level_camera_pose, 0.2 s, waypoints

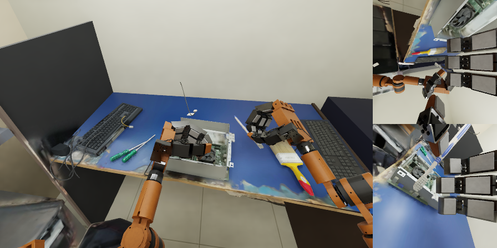R 236 446 504, -68 73 1, -32 -28 -90, 12, tips -133 -61 123, -122 -83 116, -87 -100 114, -67 -125 102. L 61 399 387, 96 17 -23, 7 65 76, 39, tips -135 62 127, -135 107 127, -108 132 126, -84 156 114. Base. Camera 679, 0 62 78, 100 1 0
R559611376432573501468472410012t500500500i500500500m500500500r500500500 L515600347596517477507565576039t500500500i500500500m500500500r500500500 B500500500

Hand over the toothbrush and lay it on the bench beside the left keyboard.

R552613368420560507465463414012t500500501 L515600347596517477507565576038r501499500
